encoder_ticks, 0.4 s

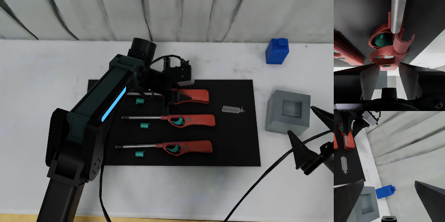R joints -28 103 28 55 -60 101, 380 -278 191, 81 55 -18, 39 -30 87, 83. L joints -16 163 131 -37 49 64, 518 -29 33, 2 -79 -62, 100 2 1, 30. Camera 140 -6 853, 36 4 -93, 4 -100 -2
1733,3216,2370,2670,1361,3193,83,1867,3902,3536,1623,2602,2779,30

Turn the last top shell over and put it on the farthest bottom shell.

1733,3216,2370,2670,1361,3193,83,1867,3906,3532,1634,2610,2774,18
